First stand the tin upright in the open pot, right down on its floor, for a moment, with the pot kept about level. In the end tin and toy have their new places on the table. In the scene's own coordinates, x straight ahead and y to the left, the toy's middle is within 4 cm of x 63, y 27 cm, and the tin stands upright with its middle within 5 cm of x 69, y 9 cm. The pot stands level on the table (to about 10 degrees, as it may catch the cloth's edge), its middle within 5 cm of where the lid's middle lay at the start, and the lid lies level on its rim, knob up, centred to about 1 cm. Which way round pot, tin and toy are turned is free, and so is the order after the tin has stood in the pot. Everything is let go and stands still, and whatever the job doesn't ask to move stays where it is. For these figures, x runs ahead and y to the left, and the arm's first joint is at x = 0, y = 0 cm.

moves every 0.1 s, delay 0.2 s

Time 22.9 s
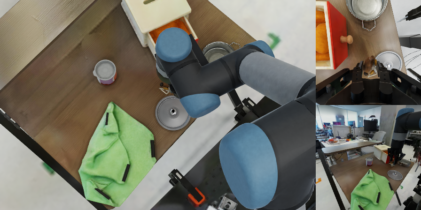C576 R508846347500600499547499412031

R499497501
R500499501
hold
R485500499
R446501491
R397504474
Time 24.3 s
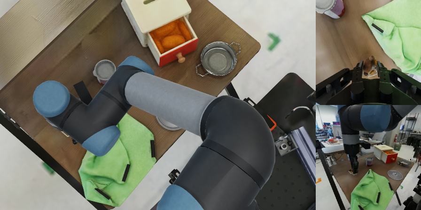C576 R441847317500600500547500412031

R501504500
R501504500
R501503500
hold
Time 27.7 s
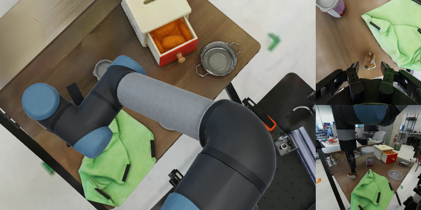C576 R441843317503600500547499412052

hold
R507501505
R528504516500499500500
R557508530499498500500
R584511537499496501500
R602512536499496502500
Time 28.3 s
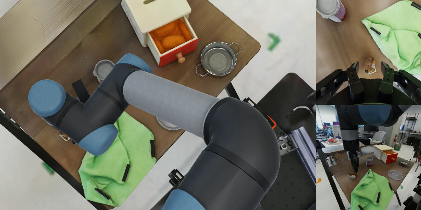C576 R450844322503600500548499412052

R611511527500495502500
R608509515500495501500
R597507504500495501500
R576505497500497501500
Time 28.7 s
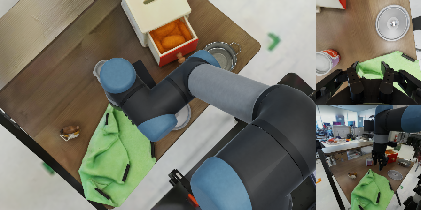C576 R493848332501600500554499416052

R549504495
R521502496
R505501498
hold
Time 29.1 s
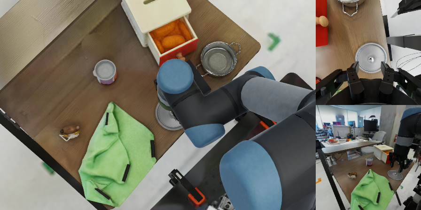C576 R510849331500600500555500417052

hold
hold
R500507499500499500484
R500512499500499500484
R500516499500500500484
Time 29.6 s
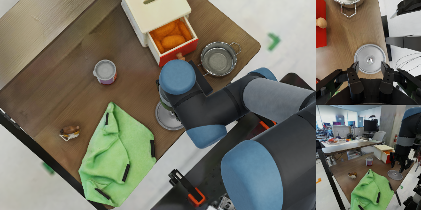C576 R510849331500600500556500417052

R501514499
R501514499
R501513498
R501511498
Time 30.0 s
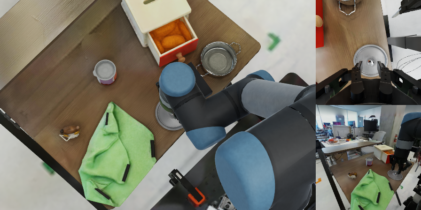C576 R509854332500600501556501417036

R501509498
R501508499
R501506499
R501504498
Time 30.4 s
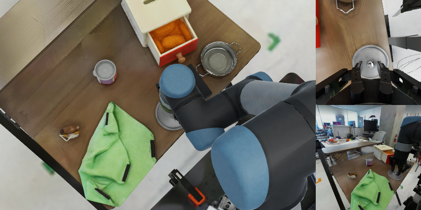C576 R510856332500600501556500417036

R500502499499500500464
R500502499499500500464
R500502499499500500464
R501501499500500500479
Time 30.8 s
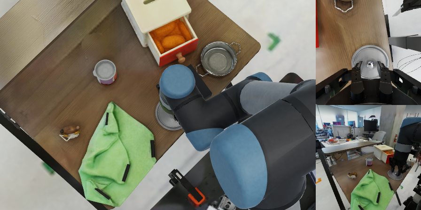C576 R509857331500600500556500417019

R501499499500500500483
R501499499500500500483
R501496499499500500483
R500494499
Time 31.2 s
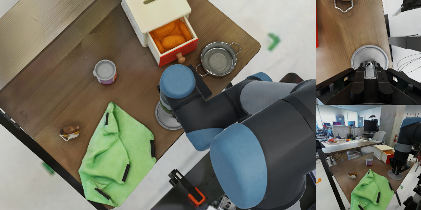C576 R510856331500600500556500417017

R500489500
R500485501
R500482501
R499482501
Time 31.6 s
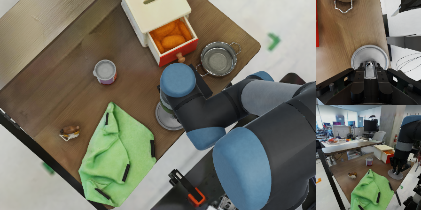C576 R510853331500600499556499417017

R499489501
R499495501
R499498501
hold
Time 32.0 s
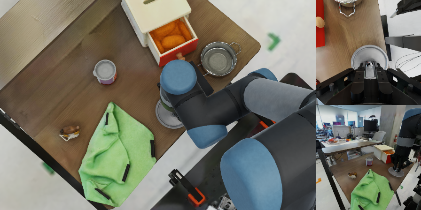C576 R510850331500600499556499417017

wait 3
R507498512
R528495541
R557490573501499500490
R580487589
R586487581
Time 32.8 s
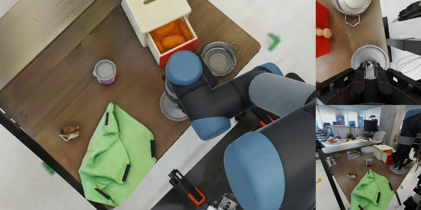C576 R519847344500600500556500417017

R566491555
R533496525
R509500506
R501502500
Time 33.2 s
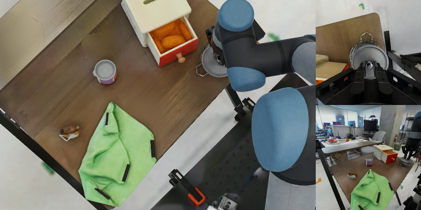C576 R543843366500600500556501417017

R501502499
R501502499
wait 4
R496504503
R492507507
R492506507
R496503504
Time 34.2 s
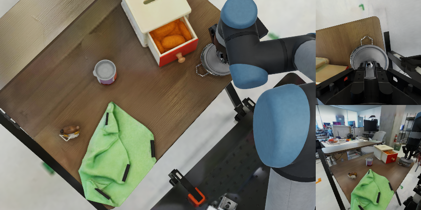C576 R542845367500600500556500417017

hold
R499505501
R499509501
R499510500
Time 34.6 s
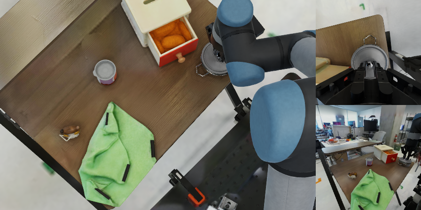C576 R541846368500600500556500417017

R499507500
R499503500
hold
R499500500500500500519
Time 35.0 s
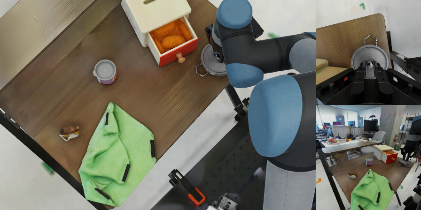C576 R541849368500600500556500417017

R499500500500500500519
R499500500500500500519
R499500500500500500512
R499498500
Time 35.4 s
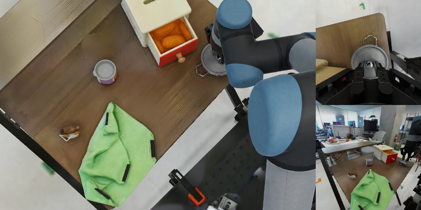C576 R541849368500600500556500417036

R500495500
R504492503500500500511
R508490507500500500511
R511490509500500500511
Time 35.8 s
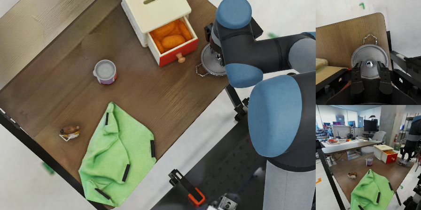C576 R542848368500600499556500417041

R512489510
R512488510
R512488510
R508491507
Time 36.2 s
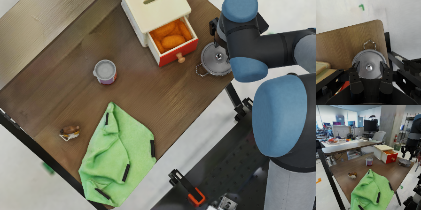C576 R546845371500600499556499417047

R508491507
R510490508
R513488510
R513488510
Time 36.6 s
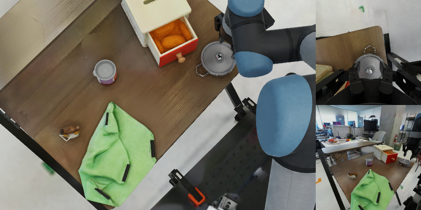C576 R548843373500600499556499417047

R512488510
R512488510
R508491507
R504494504
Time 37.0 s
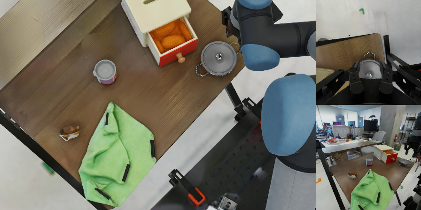C576 R553840376500600499556499417047

R501496502
R501496502
R500497501
hold
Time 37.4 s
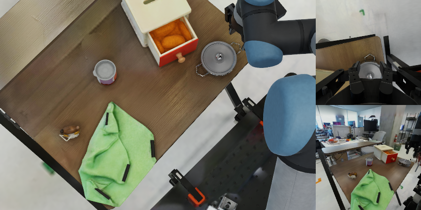C576 R554839376500600499556499417047

hold
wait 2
R500506500
R501512500
R501517500
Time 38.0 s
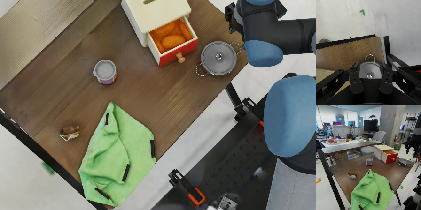C576 R554839377500600500556500417047

R501518499
R501517498
R501518497
R501519497
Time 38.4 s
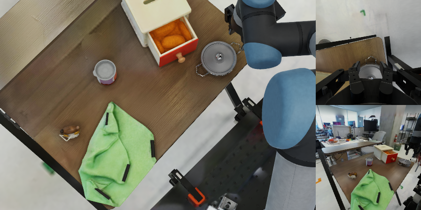C576 R554844377500600500556500417047

R501520497
R501519497
R501518497
R501513496
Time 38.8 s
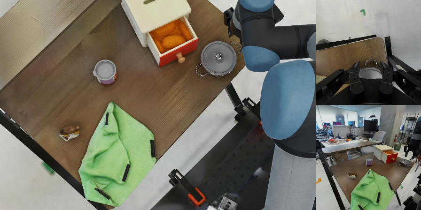C576 R554849377500600500556500417047

R501512496
R500513496
R500514497
R500511497
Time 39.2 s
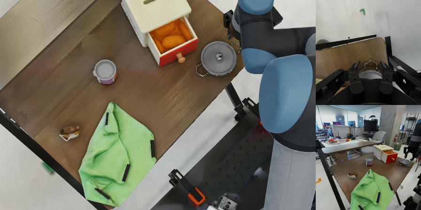C576 R554852377500600500556500417047

R500509497
R500507497
R500506497
R500504497499500500460
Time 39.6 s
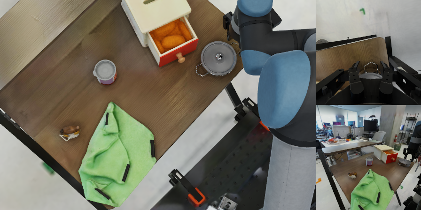C576 R554854377500600500556500417047

R500504497499500500460
R500502498500500500460
R500501499500500500467
R500501499500500500468
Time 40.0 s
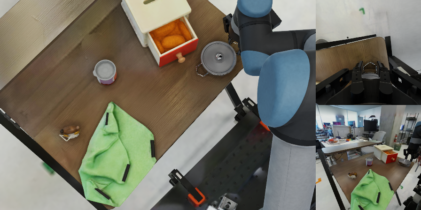C576 R554855377500600500556500417033

R500501499499500500468
R500498499
R500495499
R503490497
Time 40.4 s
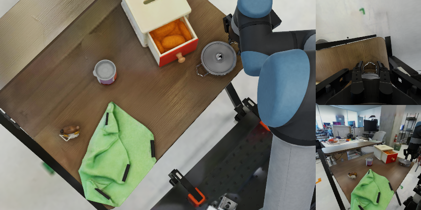C576 R554855377500600500556500417033

R505487495
R507485493
R505489496
R503493499
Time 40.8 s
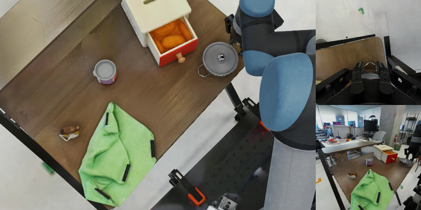C576 R556851375500600499556499417033

R501496501
R501497501
R501497501
R500497501
R500497501
R500498501
hold
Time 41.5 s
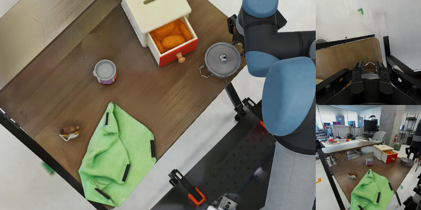C576 R556850374500600499556499417033

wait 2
R487499492
R457496470
R425494441
R409492420
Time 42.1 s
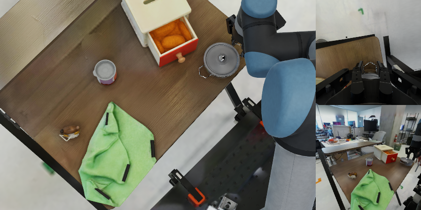C576 R547849368500600499556499417033

R419494417
R446495437
R476498469
R494499493
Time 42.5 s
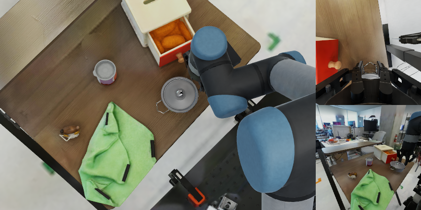C576 R522847343500600499557499418033

hold
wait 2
R500506500
R500512500
R500516500
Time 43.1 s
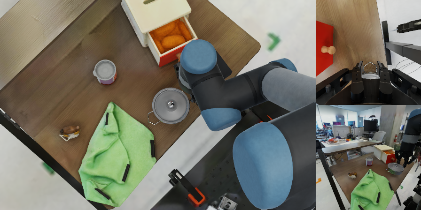C576 R521848342500600500557500417033

R500516499
R500515499
R500512499
R500509498
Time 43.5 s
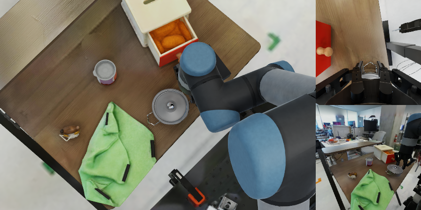C576 R521852342500600500556500417033

R500506499
R500504499
R500503499500500500515
R500502499500500500515
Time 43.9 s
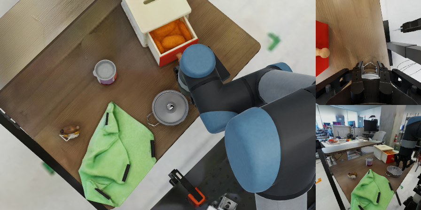C576 R521854342500600500556500417033

R501502499500500500515
R501502498499500499510
R500498499
R500494499
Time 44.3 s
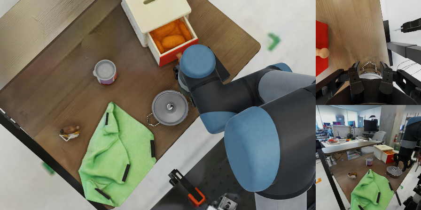C576 R521855342500600500556500417047

R500488500501500500538
R500484501501500501538
R500482501501500501538
R500482501500500500526
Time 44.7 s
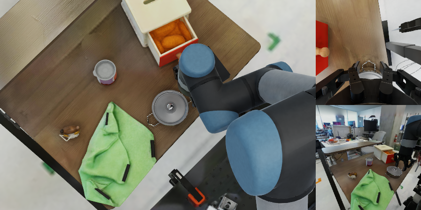C576 R521852341500600500556500417059

R500482500500500500514
R500486501
R500485501
R500484501
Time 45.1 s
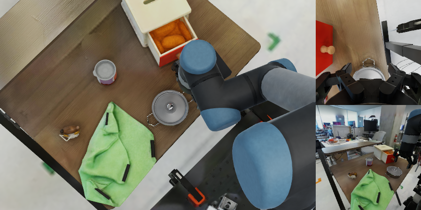C576 R521846341500600499556499417085

R500481501
R500481502
R500481502
R500485502
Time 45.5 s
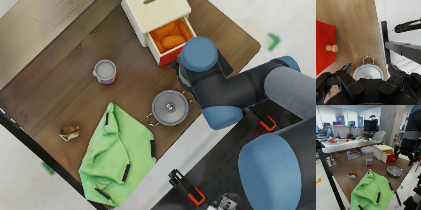C576 R521841341500600499556499417085

R500491502
R500496502
R500497502
R500497502
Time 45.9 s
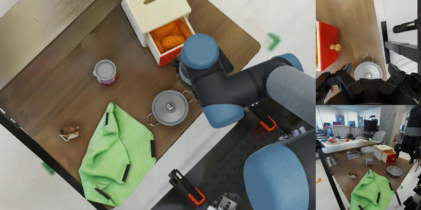C576 R521838341500600499556499417085

R500497502
R500498501
hold
hold
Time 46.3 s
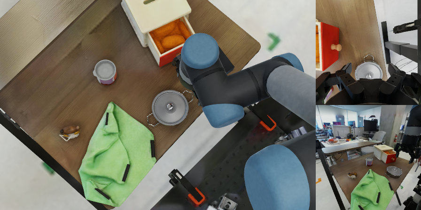C576 R521837341500600500556500417085

hold
hold
hold
hold
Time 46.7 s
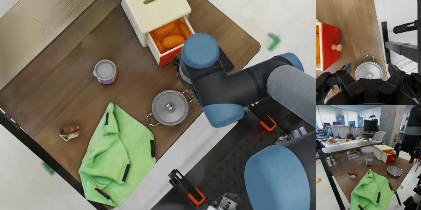C576 R521837341500600500556500417085

hold
hold
hold
hold
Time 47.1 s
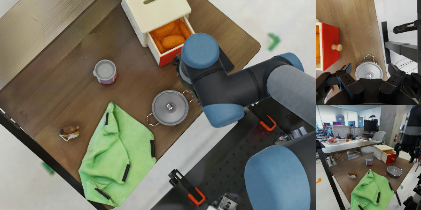C576 R521837341500600500556500417085

hold
hold
hold
hold
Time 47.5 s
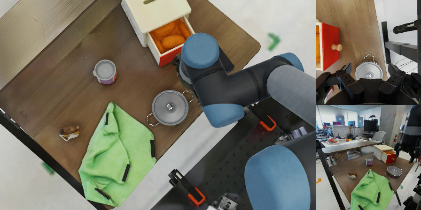C576 R521837341500600500556500417085

done
